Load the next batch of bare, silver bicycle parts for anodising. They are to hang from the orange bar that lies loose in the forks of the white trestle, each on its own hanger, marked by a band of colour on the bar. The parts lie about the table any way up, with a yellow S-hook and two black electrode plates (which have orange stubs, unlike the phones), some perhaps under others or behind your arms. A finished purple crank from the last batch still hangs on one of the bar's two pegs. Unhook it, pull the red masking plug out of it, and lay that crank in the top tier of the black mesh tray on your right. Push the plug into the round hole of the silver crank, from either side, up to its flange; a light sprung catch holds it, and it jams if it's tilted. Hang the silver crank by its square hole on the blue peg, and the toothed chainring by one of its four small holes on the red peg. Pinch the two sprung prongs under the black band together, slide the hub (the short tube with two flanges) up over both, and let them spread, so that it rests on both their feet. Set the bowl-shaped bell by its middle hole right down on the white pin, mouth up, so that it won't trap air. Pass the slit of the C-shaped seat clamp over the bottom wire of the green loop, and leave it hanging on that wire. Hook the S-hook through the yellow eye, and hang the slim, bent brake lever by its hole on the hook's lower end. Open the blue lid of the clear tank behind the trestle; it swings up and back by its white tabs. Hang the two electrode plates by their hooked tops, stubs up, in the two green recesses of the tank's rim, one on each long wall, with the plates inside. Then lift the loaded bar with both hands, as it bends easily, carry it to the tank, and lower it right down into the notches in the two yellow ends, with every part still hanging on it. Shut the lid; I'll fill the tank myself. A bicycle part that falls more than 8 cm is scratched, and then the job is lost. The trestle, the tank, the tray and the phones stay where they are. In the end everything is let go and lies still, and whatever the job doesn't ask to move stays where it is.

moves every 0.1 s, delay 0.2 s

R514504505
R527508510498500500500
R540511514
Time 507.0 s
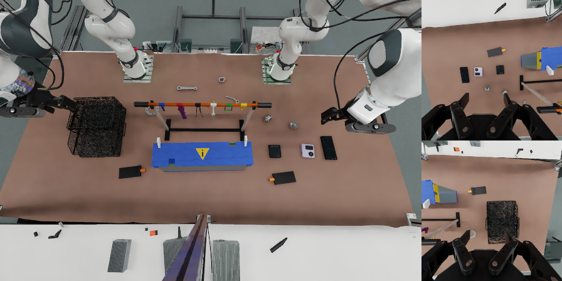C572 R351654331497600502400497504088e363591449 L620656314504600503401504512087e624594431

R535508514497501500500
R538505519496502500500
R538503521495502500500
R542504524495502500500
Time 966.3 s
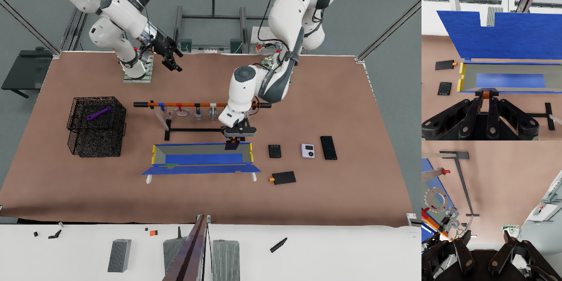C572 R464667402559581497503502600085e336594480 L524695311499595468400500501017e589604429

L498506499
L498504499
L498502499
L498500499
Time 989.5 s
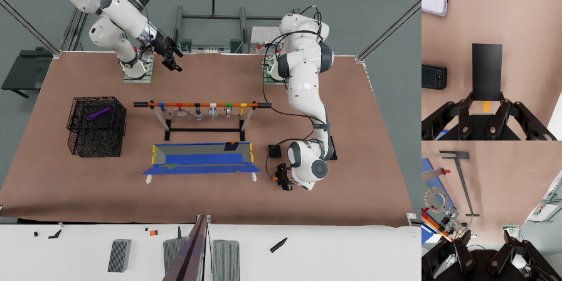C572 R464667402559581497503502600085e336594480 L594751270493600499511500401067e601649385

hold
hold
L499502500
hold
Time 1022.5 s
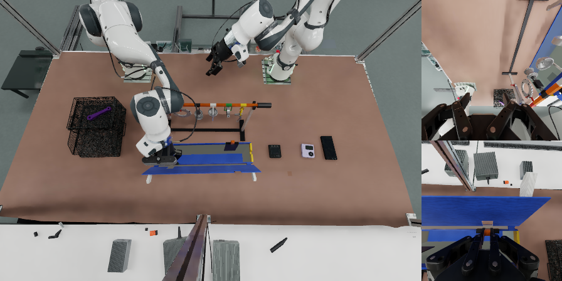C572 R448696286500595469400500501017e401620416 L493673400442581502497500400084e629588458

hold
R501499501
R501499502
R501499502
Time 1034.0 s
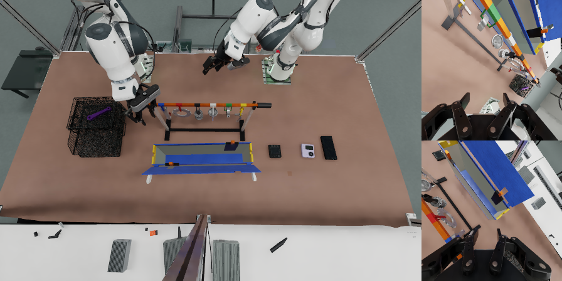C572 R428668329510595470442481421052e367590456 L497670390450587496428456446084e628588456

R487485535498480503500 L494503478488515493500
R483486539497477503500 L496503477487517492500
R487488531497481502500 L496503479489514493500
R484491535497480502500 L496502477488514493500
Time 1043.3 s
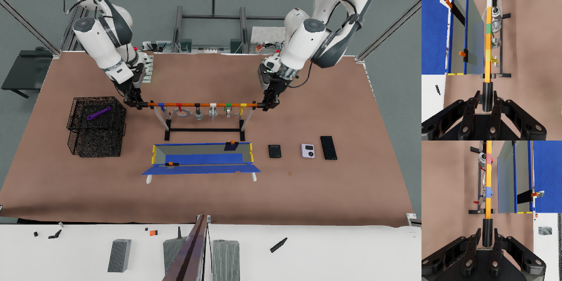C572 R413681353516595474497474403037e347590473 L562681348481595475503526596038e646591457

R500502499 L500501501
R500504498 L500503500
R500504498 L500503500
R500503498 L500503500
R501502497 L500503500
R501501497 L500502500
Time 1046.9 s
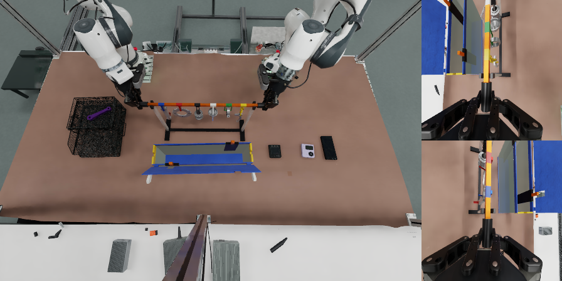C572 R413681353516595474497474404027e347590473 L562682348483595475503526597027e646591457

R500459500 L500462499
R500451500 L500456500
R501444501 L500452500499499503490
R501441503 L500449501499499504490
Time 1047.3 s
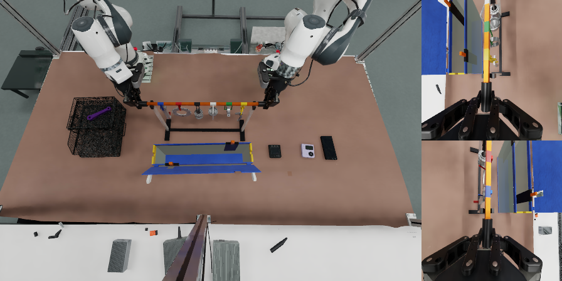C572 R412678352516595474497475403027e347590473 L562676347485596476504525597027e645591457

R501440503 L500448501499500505490
R501440502 L500447501499500505490
R501441499 L500448498499500506490
R502443496 L500450495500500506490
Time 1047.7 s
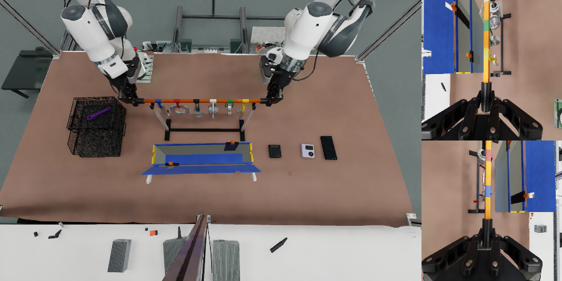C572 R412667350515595474497474403027e347590473 L562665346487596475504526596027e645591457

R502448491 L500454490500500506490
R502452486 L500458485500500506490
R501460479 L500465478500500505490
R501466473 L499472472500500505490
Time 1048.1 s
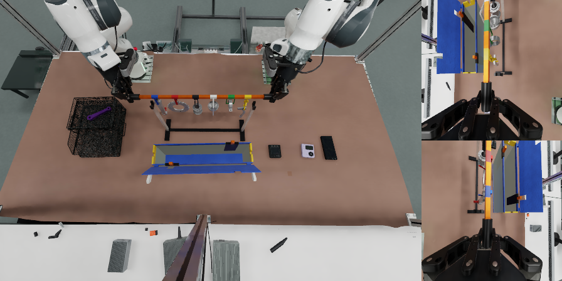C572 R412656347516595474497474404027e348590472 L562654344486596474504527596027e644590457

R501474467500499500490 L499480467500500504490
R501478464 L499485463501499503490
R501481462 L499487461
R501481460 L500488459
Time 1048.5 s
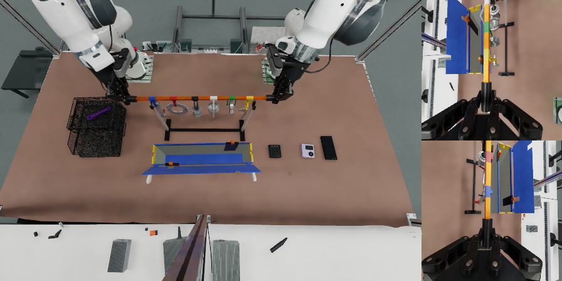C572 R412652339517595474498474404027e352589467 L562650336484595474503527596027e640590454

R501480459 L500488459
R501480458 L500488458500499503490
R501480458 L500488458499499503490
R502480458500499501490 L501487458499499503490
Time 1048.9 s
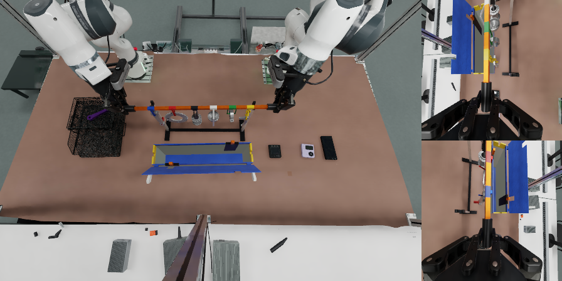C572 R412652328517595474498474403027e359589459 L561650326484596475503526597027e631589448

R502480458 L501487458
R502479459 L501486459
R503480461 L501486460
R503480462 L501485461
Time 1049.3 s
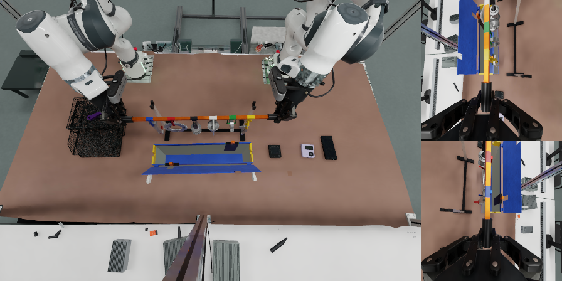C572 R411652316517595475499474403027e368591450 L561651315484596475502525597027e621591443

R503480473 L502485471
R503481476 L502485473
R503480479 L502484477499499502490
R504480483 L502483480499500503490
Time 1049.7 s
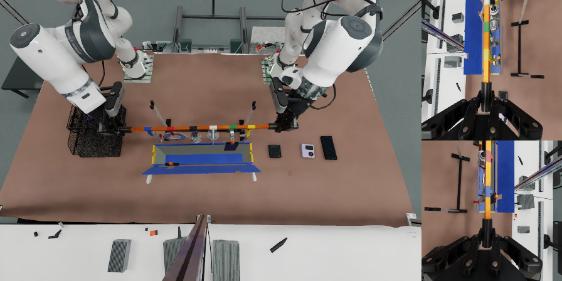C572 R411652307515595474499474403027e375594442 L560651307485596475501525597027e612593438

R504479484 L502483481499500503490
R504480486 L502483482499500503490
R504480487499499498490 L502484484498500503490
R504480490 L502484487498500503490e499503492
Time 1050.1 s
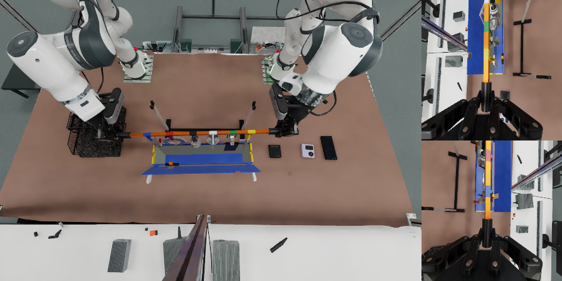C572 R411652302515596475499475403027e378596438 L560651302485596475501525597027e607595434

R504480491 L502483488498500504490
R505480492 L503483488499500504490
R505479493 L503482489499500504490
R504479494 L502482490499500504490
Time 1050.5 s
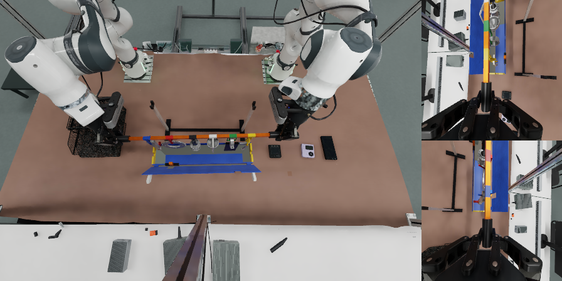C572 R410652299515595474500474403027e380598435 L560652299486596475501525597027e605596432

R504479495 L502483491499500504490
R503479497 L501483493499500504490
R504480499 L501483495498500504490
R504480500 L502483496498500504490
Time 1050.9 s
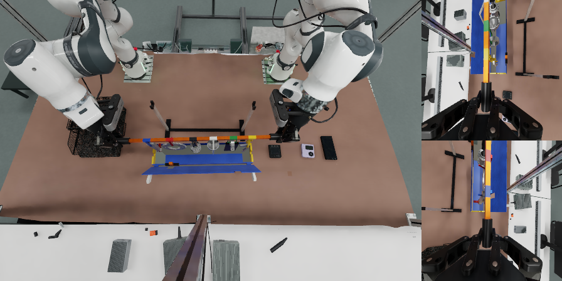C572 R411652297515595474500474403027e381599433 L560652297486596475501525597027e603597430

R504480502 L502482497498500505490
R504480502 L502482497498500505490
R504480502 L502483497498500504490
R504484503 L502486499499500503490
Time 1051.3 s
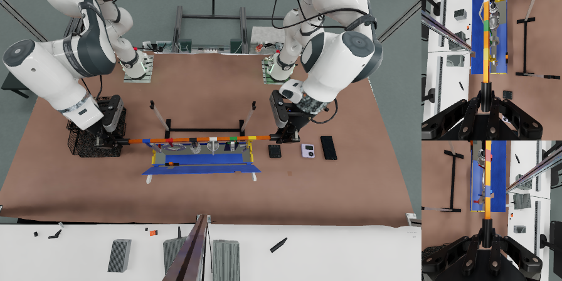C572 R411651296515595474500473404027e381599433 L560651297486596475501526597027e603598430

R503490503 L501491501
R502496503 L500495502
R501501503 L500498502
R501502502 L499500502
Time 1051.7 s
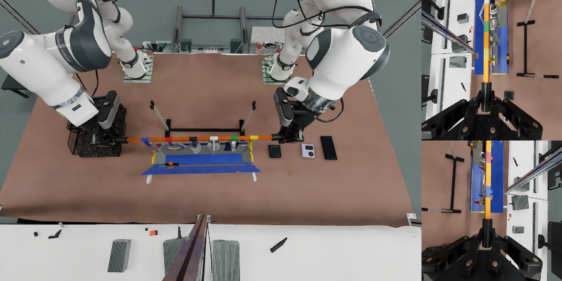C572 R411647296517595473500473404027e381599432 L561647296484595474501527596027e604598429

R501502502 L499500502
R501502502 L499500502
R501502502 L499500502
R501502502 L499500502
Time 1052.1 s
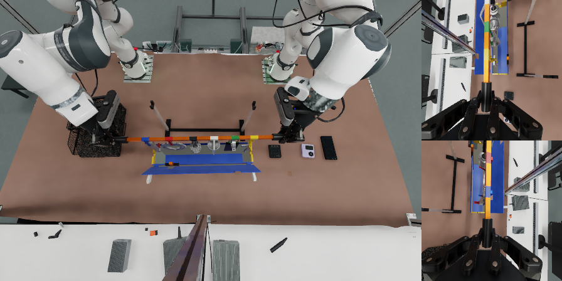C572 R411647297517595474500474404027e380599432 L561647296483595474501526596027e604598429

R501502502 L499501502
R500502501 L499501502
R500502501 L499501501
L498501501
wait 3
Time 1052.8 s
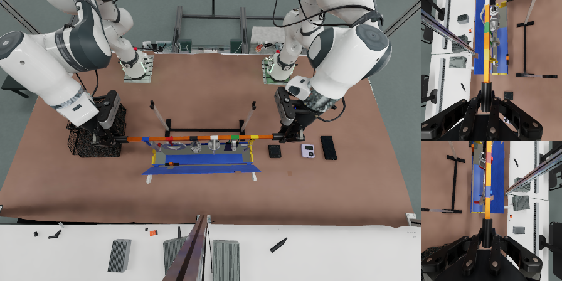C572 R412647297517595474500474403027e380599432 L561647296483595475501526597027e604597430

hold
hold
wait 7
R502499500
R502499501
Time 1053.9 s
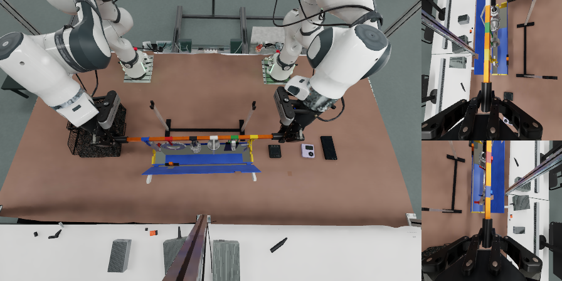C572 R411648297517595474500474403027e380599432 L561647296483595474500526596027e604597430

R502499501
R502501501 L500502500
R502503501 L500504500
R502508501 L500509500
R502512501 L501513501
R502519502 L501520501
R503523502 L502524501
R504529503 L502530501
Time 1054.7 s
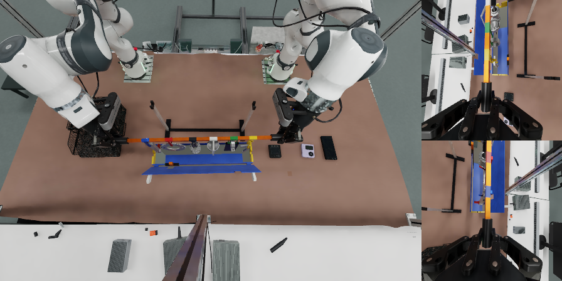C572 R411650296517595474500474404027e380599432 L560650296483595474500527596027e604597430

R504532504 L503533502
R504536504 L503537502
R504539505 L503540502
R504541505 L503542502
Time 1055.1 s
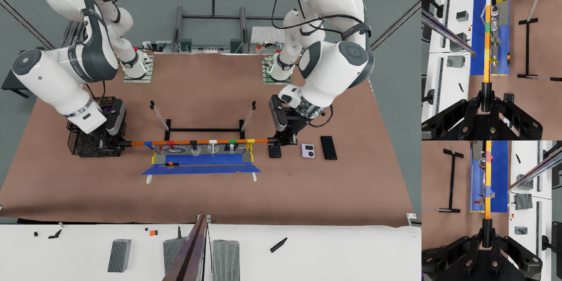C572 R411660296516595474500474404027e381599432 L560660296483595473499527596027e604597430

R504542505 L503543502
R504542505 L503544501
R504543505 L503544500
R504543504 L503544499
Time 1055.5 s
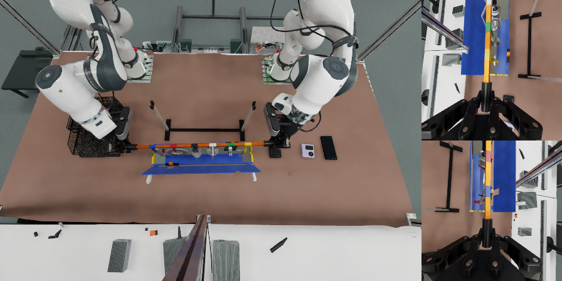C572 R410673297516595474500474403027e381599433 L560673297484595474499527596027e603597431

R504542503 L504544497
R504540501 L504543494
R504535499 L504539492
R504526498 L505531491e492509487
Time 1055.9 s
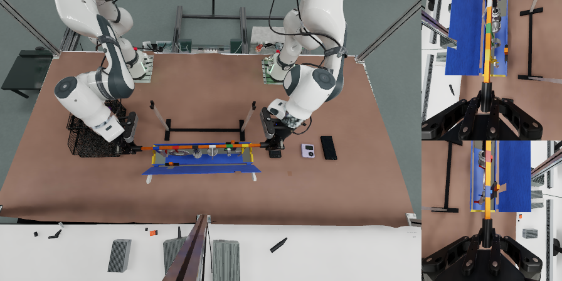C572 R410686299516595474500474403027e382600432 L560685299482595474498526596027e602598430

R504520497 L505526490e493509486
R505516496 L505521489
R505514496 L506519489
R505511496 L506516489
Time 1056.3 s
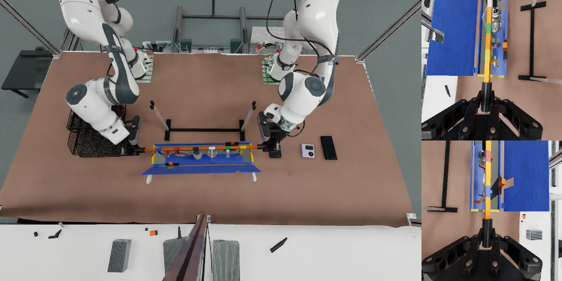C572 R410694299516595474500474403027e383601431 L559693300482595474498526596027e601599429

R505511496 L505515489
R504510496 L505515489
R504510495 L505516489
R504509495 L505515489
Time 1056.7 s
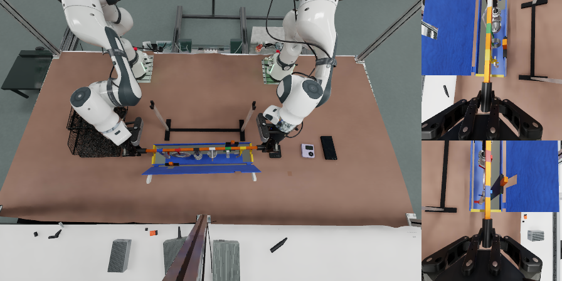C572 R410697299516595474500474403027e384601430 L560696300482595474498526596027e600599428

R504508495 L505514489
R504507495 L505513489
R504505495 L504510489
R504503496 L504508489
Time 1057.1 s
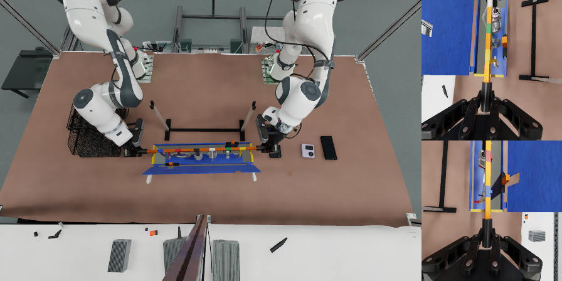C572 R410699299516595474500474403027e385602430 L560698300482595474498526596027e600600428

R504502496 L504507489
R504501496 L504507489
R504501496 L504506489
R504501495 L504506489
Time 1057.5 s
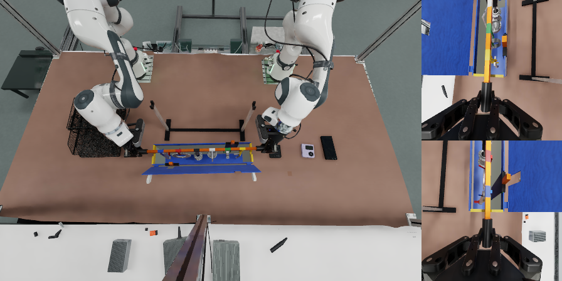C572 R411700299516595474500474403027e385602429 L560699300482595474498526596027e599600427

R503500495 L503504490
R501499496 L502502493
R500498496 L501501497
R499498497
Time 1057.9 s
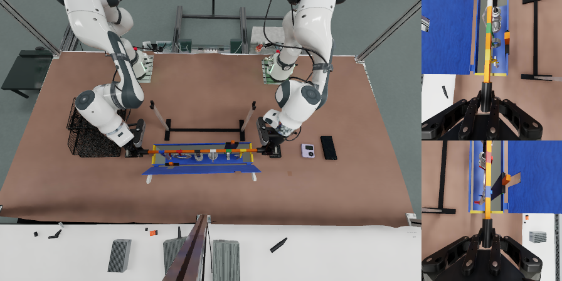C572 R412701299517595474499474404027e385602429 L561700297483595473499527596027e598601426

R500499497 L500499503
L501499504
L501499504
L501499504
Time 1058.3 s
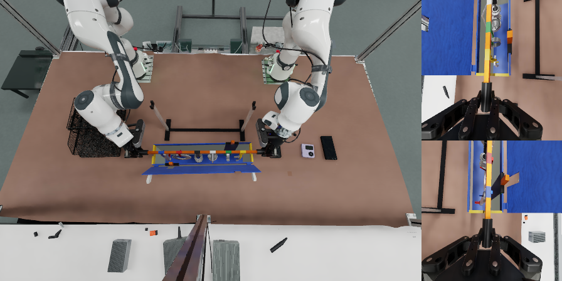C572 R411700298517595473499473404027e385602429 L560701296483595473500527596027e597602425

L501499503
L500498503
L500498502
L500498502
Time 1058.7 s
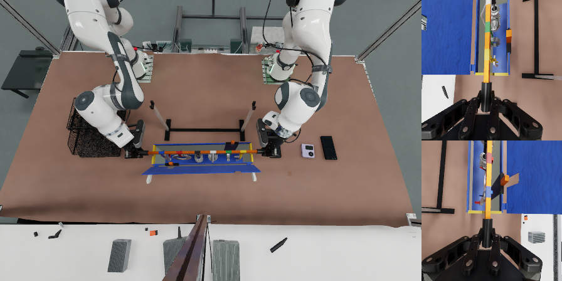C572 R412700298517595474500473404027e385603428 L561701296483595474500526596027e597602425

L500498502
R499502501 L500500502
R500505500 L500503502
R500507500 L500506501
R500509499 L500509501
R500508499 L500509501
R499506499 L499508500
R499503499 L499507499
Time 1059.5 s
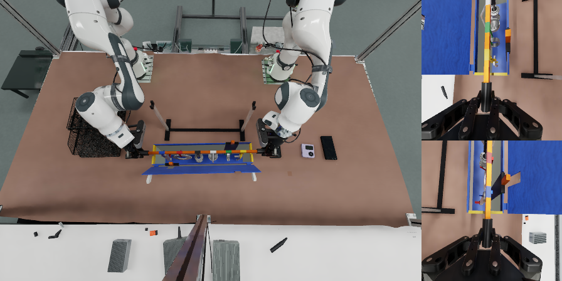C572 R412702298517595475500474403027e386603428 L561702297483595475501526597027e597602425

R499501498 L499506499
R499501498 L499506499
R499501498 L499506499
L499506499
L499505498
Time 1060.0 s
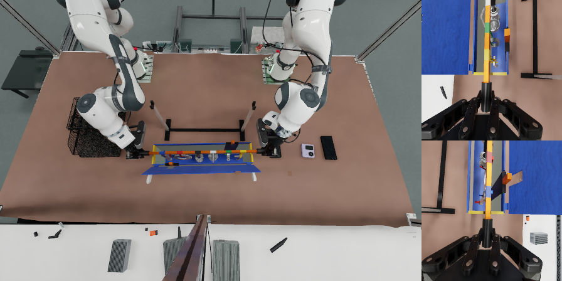C572 R412703298517595475500474403027e386603427 L561702297483595475501525597027e597602425

L500504498
L501502498
L501501498
R501498501
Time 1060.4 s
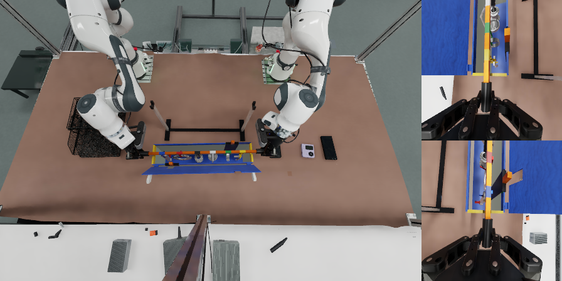C572 R411703297517595474501474403027e386604427 L560703297483595474501526597027e597602425

R501498501
R500499501
R500501501 L500502500
R500504501 L500505500
R500504501 L500505500
R500503501 L500504500
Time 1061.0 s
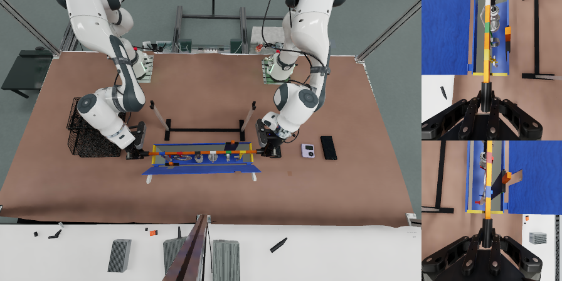C572 R412703297517595474500474404027e386604427 L561704297483595474501527596027e597602425

R499503501 L499502501
R499502501
R499502501
R499502501
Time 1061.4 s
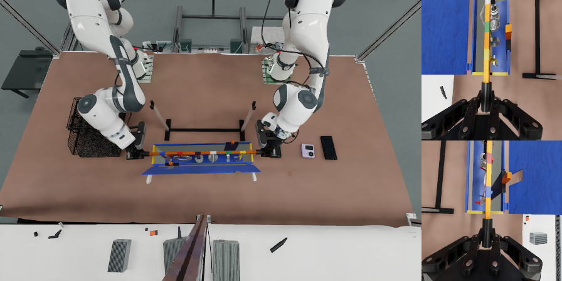C572 R412704297517595474500474403027e386604427 L561705297483595474501527596027e597603424

R499502501
R499502501
R499502501
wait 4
R500502500 L500502501
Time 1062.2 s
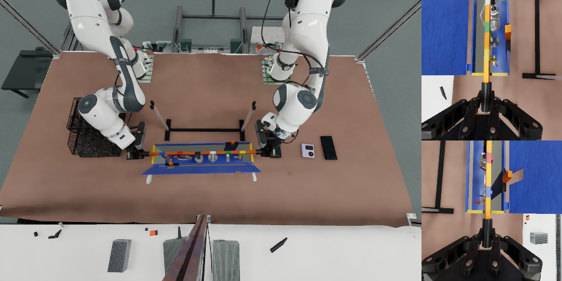C572 R411704297517595474500474404027e386604427 L561705297483595474501526596027e597603424

R500504500 L500504501
R500504500 L500504501
R500503500 L500503500
R500502499 L500502499
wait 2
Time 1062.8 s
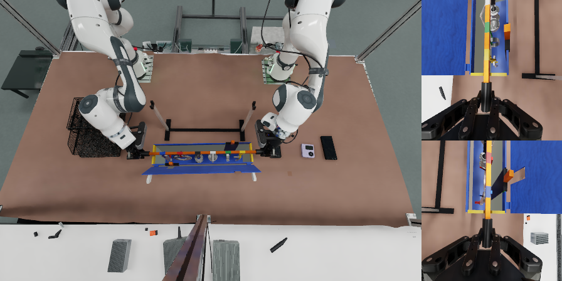C572 R411705298517595474500474403027e386604427 L561706297483595474501526597027e596603424

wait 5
R500502499 L501503499
R501505498 L501506498
R501508498 L501508498
R501507498 L501507498
R500504499 L501505499
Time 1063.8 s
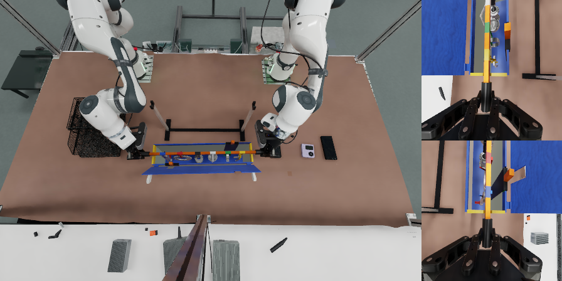C572 R411707297517595474499474404027e386604426 L561707297483595474501526596027e596603424

L501504499
L501502499
hold
hold
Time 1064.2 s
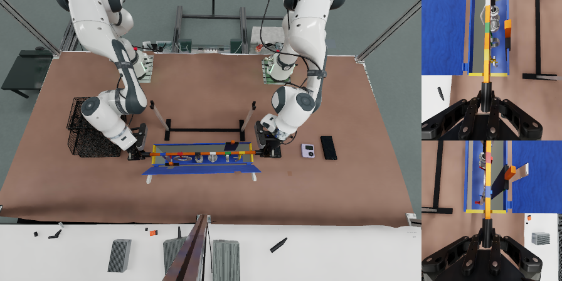C572 R411708297517595474499474404027e387605426 L560708297483595475500526597027e596604423

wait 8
R501502500 L501503499
R500505501 L501505499
R500508501 L501508499
R500510501 L500509499
R499510501 L500507499
R499509501 L499505499
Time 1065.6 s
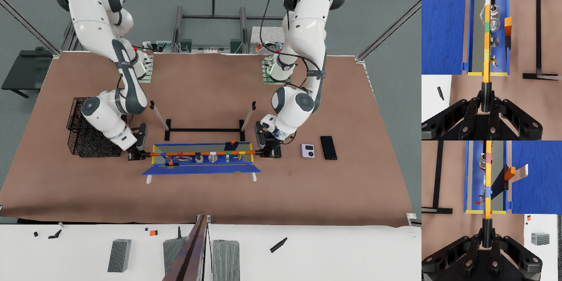C572 R412708297517595474500473404027e387605426 L561710297483595474500526596027e596604423

R499508501 L499504499
R499508501 L499504499
R499508501 L499504499
R499507501 L499504499
R499506501 L499504499
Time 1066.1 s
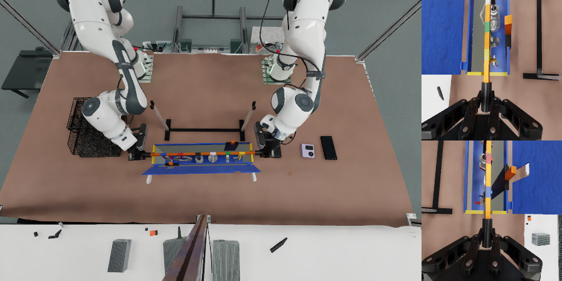C572 R412709297518595474500474404027e387605425 L561710297483595474500526596027e595604423

R499504501 L499504500
R499504501 L499504500
R499504501 L499504500
R499504501 L499504500
R499504501 L499504500
R499504501 L499504500
R499504501 L499504500
R499504501 L499504500
R499504501 L499504500
R499504501 L499504500
R499504501500500501525 L499504500500500501525
R499504501500500501525 L499504500500500501525
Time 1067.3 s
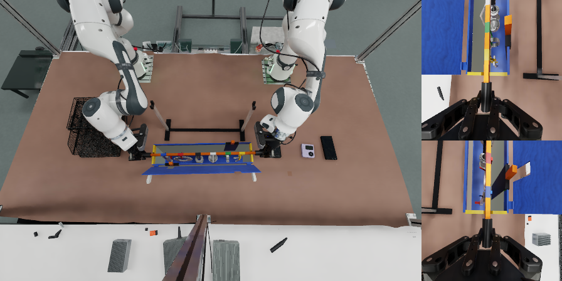C572 R412709297518595474499474404027e387605425 L561710297483595474500526596027e595604423

R499504501500500501525 L499504500500500501525
R496504501501500502518 L502505501501500500517
R489504501501500502505 L508506501502500499505
R487503500 L511505500
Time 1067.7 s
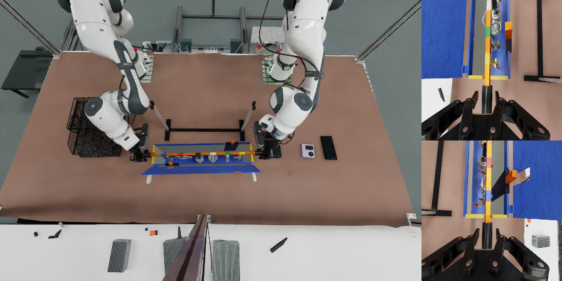C572 R415709297519595473500473404052e387605425 L558709297481594473500528596052e595604423

R488502500 L509504501
R491501501 L505502502
R495501502 L501501503
R498500503 L499500503
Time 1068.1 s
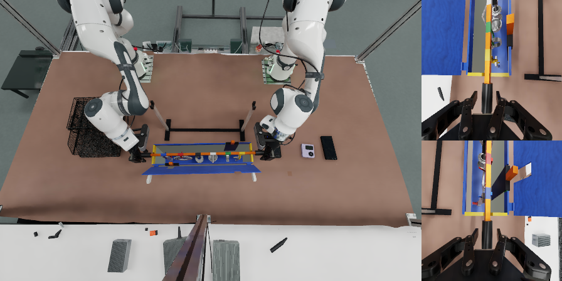C572 R412710297518595473499473404052e387606425 L561711296482595473500527596052e595604422

R500501503 L499499502
R500500503
R497488506 L501486504
R495476508 L503474507
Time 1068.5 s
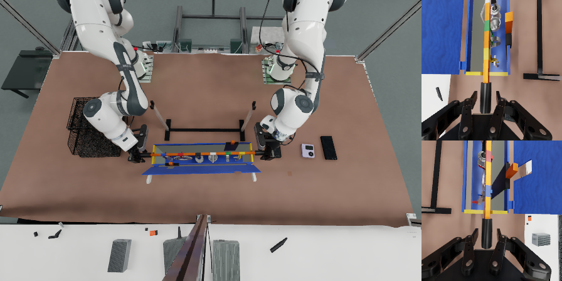C572 R412710297517595474500473404052e387605425 L561711297482595474500526597052e595604422

R492454514 L507453513
R491435519 L511436520
R495443519 L510445520
R500459517501502497500 L507462519
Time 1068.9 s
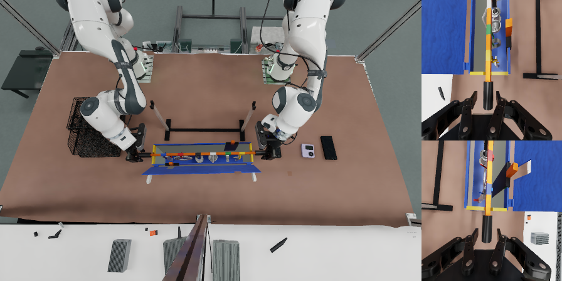C572 R409704298515595474503473404052e385603427 L562704297483595474502527596052e597602424

R502480513501502498500 L505483515
R503495510 L504498513
R503501508 L503503511500497498500
R503500506 L503502509500498498500
